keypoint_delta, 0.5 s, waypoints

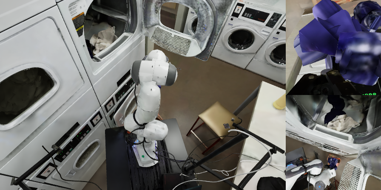R 98 1089 907, -13 97 22, -72 5 -69, 51. Camera 2283, 0 82 57, 100 0 0

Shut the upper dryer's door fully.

R499501499529496528474502479
